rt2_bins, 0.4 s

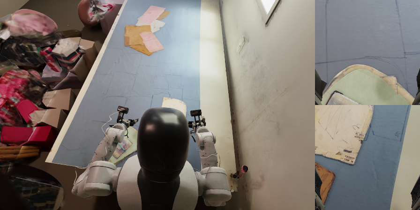R 462 -240 173, 83 12 -55, 17 -99 3, 120. L 457 227 173, 80 -17 -58, -18 -98 2, 120. Camera -111 -5 1241, 54 3 -84, 4 -100 0

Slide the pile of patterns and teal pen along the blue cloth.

0 128 128 128 128 128 128 0 127 126 129 132 170 131 0
